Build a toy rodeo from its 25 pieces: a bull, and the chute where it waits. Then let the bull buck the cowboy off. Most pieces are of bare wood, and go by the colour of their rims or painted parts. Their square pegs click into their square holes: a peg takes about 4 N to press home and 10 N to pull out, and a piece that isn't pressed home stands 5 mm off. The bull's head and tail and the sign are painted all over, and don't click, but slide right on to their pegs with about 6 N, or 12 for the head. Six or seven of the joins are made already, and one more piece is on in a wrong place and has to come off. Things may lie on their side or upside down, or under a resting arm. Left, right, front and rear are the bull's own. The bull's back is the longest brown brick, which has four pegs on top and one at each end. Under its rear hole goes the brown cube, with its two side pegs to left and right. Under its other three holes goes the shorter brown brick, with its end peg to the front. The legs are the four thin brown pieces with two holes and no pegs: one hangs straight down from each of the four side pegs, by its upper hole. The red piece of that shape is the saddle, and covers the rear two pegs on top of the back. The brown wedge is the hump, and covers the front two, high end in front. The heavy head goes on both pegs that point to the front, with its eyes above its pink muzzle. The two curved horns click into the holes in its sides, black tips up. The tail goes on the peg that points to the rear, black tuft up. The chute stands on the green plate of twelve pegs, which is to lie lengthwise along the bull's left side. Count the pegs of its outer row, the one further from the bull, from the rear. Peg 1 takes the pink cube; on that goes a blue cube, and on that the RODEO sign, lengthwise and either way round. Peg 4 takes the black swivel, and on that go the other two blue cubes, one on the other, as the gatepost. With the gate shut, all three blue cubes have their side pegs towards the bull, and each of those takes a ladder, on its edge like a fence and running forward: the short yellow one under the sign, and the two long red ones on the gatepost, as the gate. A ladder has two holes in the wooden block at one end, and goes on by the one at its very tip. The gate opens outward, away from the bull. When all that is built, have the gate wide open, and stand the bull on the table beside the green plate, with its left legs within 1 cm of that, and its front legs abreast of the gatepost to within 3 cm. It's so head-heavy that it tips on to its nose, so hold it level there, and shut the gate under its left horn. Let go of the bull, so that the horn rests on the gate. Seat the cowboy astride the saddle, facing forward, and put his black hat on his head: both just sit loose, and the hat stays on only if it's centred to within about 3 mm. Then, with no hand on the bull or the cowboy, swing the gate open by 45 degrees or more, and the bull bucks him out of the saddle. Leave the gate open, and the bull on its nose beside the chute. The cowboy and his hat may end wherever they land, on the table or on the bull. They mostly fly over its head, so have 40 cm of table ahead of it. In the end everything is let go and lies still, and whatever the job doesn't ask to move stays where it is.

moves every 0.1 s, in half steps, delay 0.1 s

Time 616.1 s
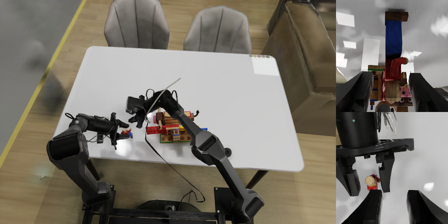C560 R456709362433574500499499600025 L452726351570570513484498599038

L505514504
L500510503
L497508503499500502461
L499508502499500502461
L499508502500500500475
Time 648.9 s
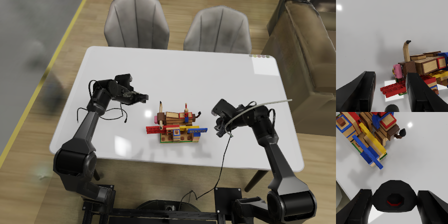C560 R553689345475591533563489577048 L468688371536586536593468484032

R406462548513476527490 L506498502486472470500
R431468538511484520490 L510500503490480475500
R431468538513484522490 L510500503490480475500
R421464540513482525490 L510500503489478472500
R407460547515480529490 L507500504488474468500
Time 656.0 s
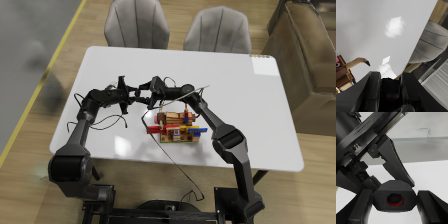C560 R466685378405526518519503598048 L463687380551563558494435576020

L499494502503500503480
L500494500503500503480
L500494500
L500496500
L500496500
L500496500
L498496499
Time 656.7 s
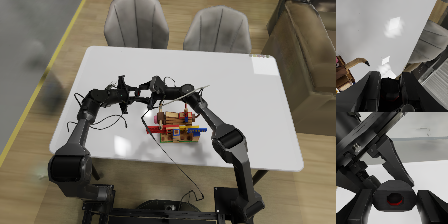C560 R466685378405526518519502598048 L464687380551563559494434575020

hold
hold
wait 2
R502500501500500500519
R502500501500500500519
R500500500500500500516
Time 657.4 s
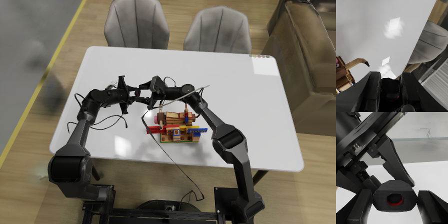C560 R466684378405526518519502598056 L463686380550563559495434575020

hold
hold
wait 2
R517496496 L502504501
R535490493 L502504501
R551484486 L502504501
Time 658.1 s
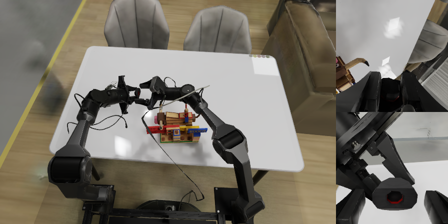C560 R467685377405527518519503598065 L463686380550563559495433574020

R564478487500502500500 L502504501
R576480476498508499500 L510496503505508510490
R580488466498510496500 L519488506511516520490
R559494471498508496500 L519488506511516520490
R559504471497512495500 L516490506512516523490
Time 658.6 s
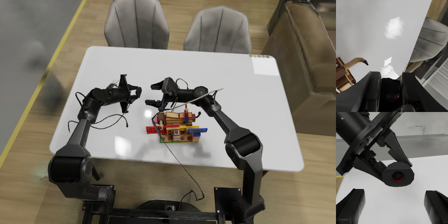C560 R480680373407528522524503597065 L465684381550563559502431572020

R563514467495516493500 L516492506512516523490
R569522462494518492500 L516490506513516525490
R575526465495518490500 L518488507516516524490
R578530467495516490500 L516488509518516526490
R580536468495516490500 L516486512518516526490
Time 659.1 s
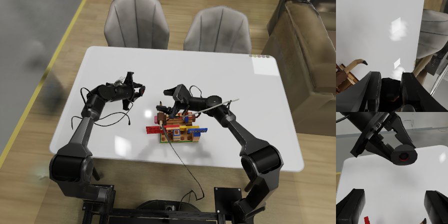C560 R495680364412533534537502593065 L470681381547565559522426564020

R580540471494516489495 L515484513519514527490
R582542475494516489495 L515482516522514527490
R581542477492516488500 L515482516522514527490
R582546478492514488500 L516478519525514527490
R584550480489514488500 L514476520526512525490
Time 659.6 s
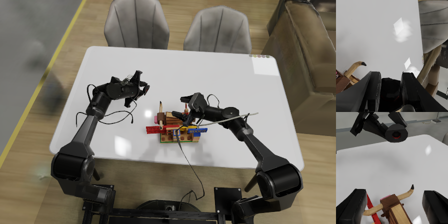C560 R510682359418537544548501588061 L474679382545567560539425554020

R584554480489514488500 L513474522529512525490
R583554477488514487500 L514474523529512525490
R580556474486512488500 L517474523530514526490
R579556473484512488500 L517472523532514525490
R579558470482512490500 L517472523532514525490
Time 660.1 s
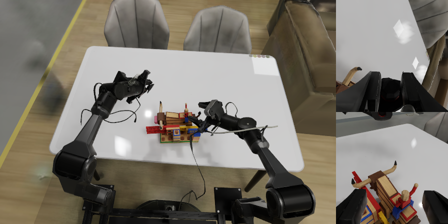C560 R528685355428542555560498580061 L478676383542565563555426539020

R577560469481512492500 L520470523533512523490
R576560467480512493500 L520470523533512523490
R546554477481506494500 L527466523539516525490
R520546486481500497500 L534464524543520529490
R504542493484496500500 L541464522548522530490
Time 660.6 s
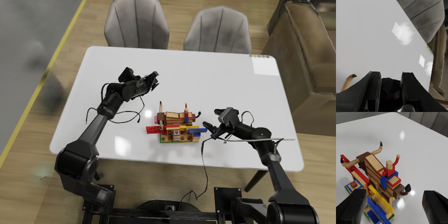C560 R543688350437547561568496573061 L484674385541562567569431522020

R500540494483496501500 L547466519549524529490
R498540496484496500500 L549470516550524527490
R497540497484496500500 L552476513550524527490
R498536499486496501500 L554488507550526527490
R500526500489498501500 L556494503550526527490
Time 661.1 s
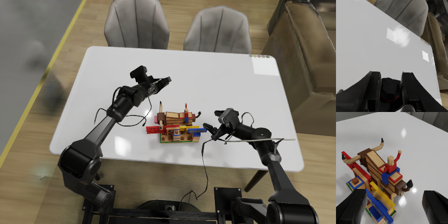C560 R543691349436550559568499574061 L495672386544553573581442493020

R500514500 L558500497552528526490
R500506500 L560504491553528524490
L561506484554530523490
L562506477554530523490
L562506471556532521490
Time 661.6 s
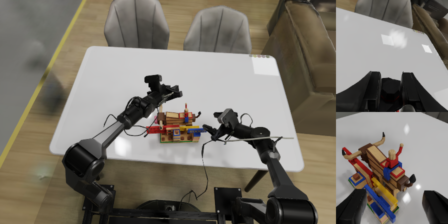C560 R543693349436552557567502574061 L506679382551544574585460466020

L563504464557532520490
L559504459557530517490
L551500459552526513490
L537490469544520507490
L529486475537516503490
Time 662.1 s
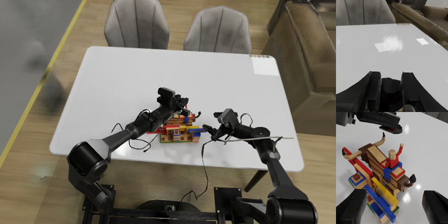C560 R543693349436552557567502574061 L517688374560534572579483442020

L524486478534514500490
L521486481531514500490
L520484483530512499490
L516482487525510498490
L512482492522508495490
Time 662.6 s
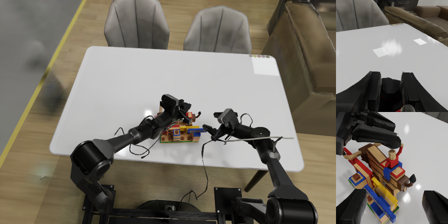C560 R543693349436552557567502574061 L520692371564530571576492435020

L510482495520506496490
L508484497518506494490
L510484495518506494490
L510478495518506494490
L510472495518506494490
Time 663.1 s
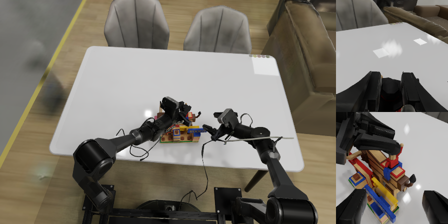C560 R543693349436552557567502574061 L520695371564529571576493435020

L508470494517506496490
L508468494517506496490
L508470494517506496490
L508470494517506496490
L508470497515506495490
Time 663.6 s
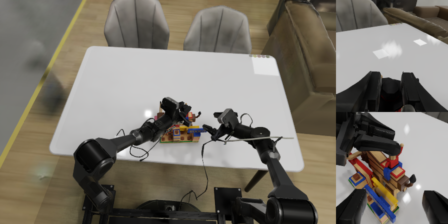C560 R543693349436552557567502574061 L520695370564528571575494434020

L506474500511504496490
L503480500508502497490
L500488500
L499490502
L497494500
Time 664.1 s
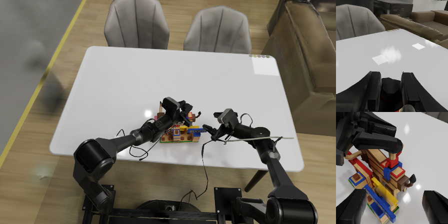C560 R543693349436552557567502574061 L522693370567523571574497432020

hold
hold
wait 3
L502504501502500501490
L504508501506502502490
L504510501
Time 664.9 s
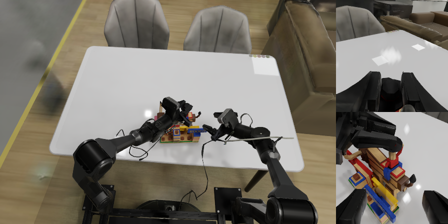C560 R543693349436552557567502574061 L521692370567522571573497432020

L504516501
L504522501
L504526501
L504526501
L504526501
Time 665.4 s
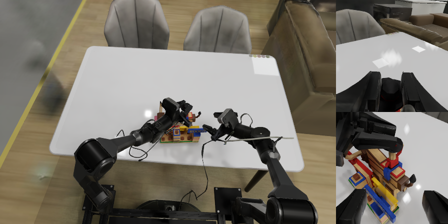C560 R543693349436552557567502574061 L521692370567520572573498432020

L504522501
L504518501
L504516501
L503514500
L503514500
L503514500
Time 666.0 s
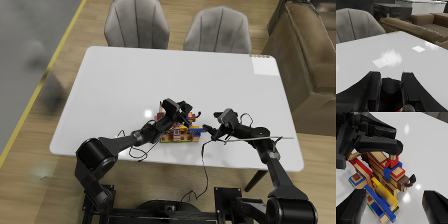C560 R543693349436552557567502574061 L522694370567520572573499432020

L503512500
L503506500
hold
hold
hold
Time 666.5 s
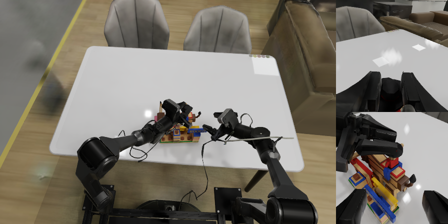C560 R543693349436552557567502574061 L522696370567521571573499432020

L503500500
L503502500
hold
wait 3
L500498500498498499514
L500498500498498499509
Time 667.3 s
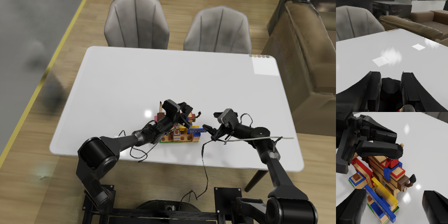C560 R543693349436552557567502574061 L522696370567521571573499431021

L500498500500500500506
hold
hold
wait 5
L491486489
L481474479
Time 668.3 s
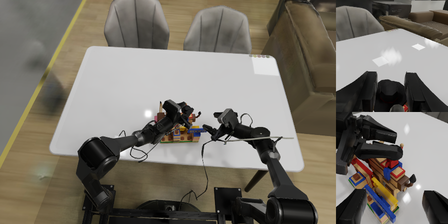C560 R543693349436552557567502574061 L522696370567521571573500431028

L464464474495498503500
L453462472489496504500
L443482490474490509500
L437504506464484511500
L436524519456480515491
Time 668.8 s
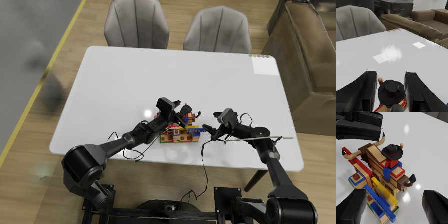C560 R543693349436552557567502574061 L515688366565527571575496434028

L439526522456478515491
L439528519454476513491
L437532515454476511495
L435538508452474509492
L432542502454474511494
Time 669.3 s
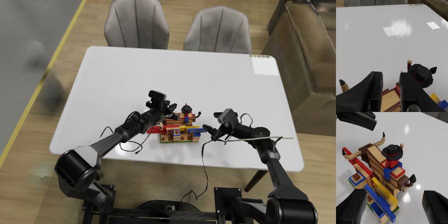C560 R543693349436552557567502574061 L503692370550552569585485449015

L430546495454474511494
L431550491454474511500
L431554485454474511492
L432560478451474511494
L431566473450472509500
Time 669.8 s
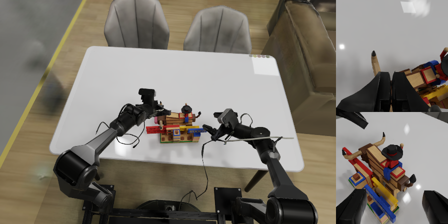C560 R543693349436552557567502574061 L489698370535572560593479470000

L432572468450472509500
L436580464450472509500
L443578462452476509500
L456570465461480509500
L468566467468486507500
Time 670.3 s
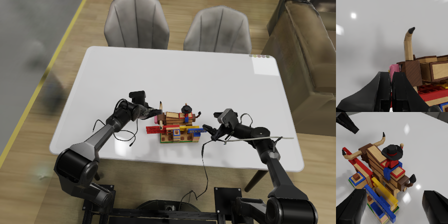C560 R543693349436552557567502574061 L478706367523586546597478492000

L476566469474490506500
L478568470475494508500
L482566472476494506500
L487558475480496504500
L488554477483496504500
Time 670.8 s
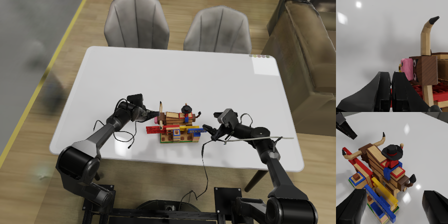C560 R543693349436552557567502574061 L475712365520589541598479499000

L490554478483498504500
L490554478485498505500
L490554478485498505500
L491546477485498505500
L491540477485500505500
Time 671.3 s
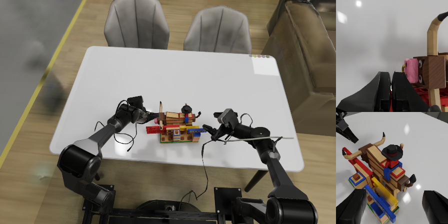C560 R543693349436552557567502574061 L474716365520589541598478500000

L491536477485500505500
L490536475484500507500
L491536474482500506500
L490536475482500506500
L491530477485500505500
